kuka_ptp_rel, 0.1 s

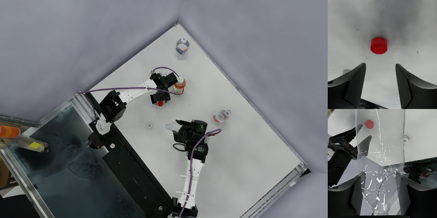R joints 39 123 128 -72 -17 94, 337 61 211, 11 45 -88, -78 -51 -36, 51. L joints -5 118 94 -66 0 -69, 373 239 57, -1 0 -100, 90 -44 -1, 51. Camera 223 27 1247, 11 14 -98, 77 -63 0

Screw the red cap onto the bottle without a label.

R: GRIP(10.5)
L: PTP_REL {A1 -0.01, A2 0.14, A3 -1.82, A4 2.03, A5 0.00, A6 -0.01}
L: GRIP(51.3)
